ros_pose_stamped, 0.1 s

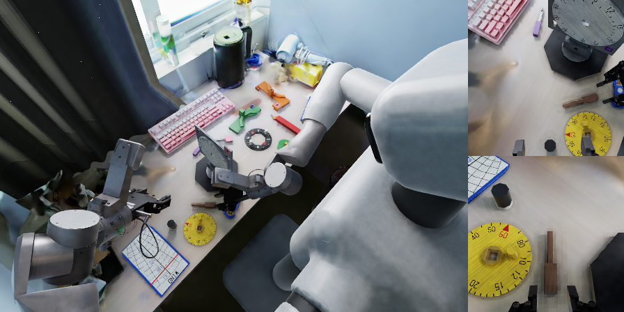R 327 97 53, 50 50 -71, 71 -71 0, 29. L 386 241 242, 31 -53 -79, -86 -51 0, 57. Camera 91 256 798, 37 -36 -85, -69 -72 0
right_pose: {position: {x: 0.3268, y: 0.0970, z: 0.0528}, orientation: {x: -0.854, y: -0.353, z: -0.355, w: 0.144}}
right_gripper: {position: 0.0292}
left_pose: {position: {x: 0.3863, y: 0.2407, z: 0.2416}, orientation: {x: 0.821, y: -0.468, z: 0.284, w: 0.162}}
left_gripper: {position: 0.0569}

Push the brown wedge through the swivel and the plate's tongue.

right_pose: {position: {x: 0.3252, y: 0.0959, z: 0.0515}, orientation: {x: -0.854, y: -0.352, z: -0.355, w: 0.145}}
right_gripper: {position: 0.0284}
left_pose: {position: {x: 0.3864, y: 0.2408, z: 0.2415}, orientation: {x: 0.821, y: -0.468, z: 0.284, w: 0.161}}
left_gripper: {position: 0.0574}
